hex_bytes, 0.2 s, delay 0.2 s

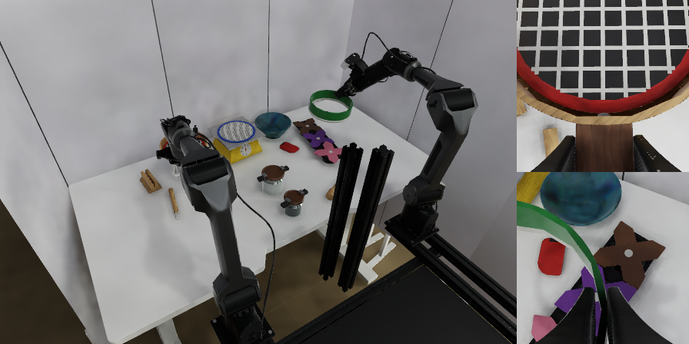R 276 612 1113, -60 70 39, 54 0 84, 6. L -229 717 875, -9 88 46, 98 1 18, 30. Camera 848, 0 66 75, 100 0 0

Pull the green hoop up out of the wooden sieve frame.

7CD81D7D57E27E9831FFF8068027FD800800800FFF
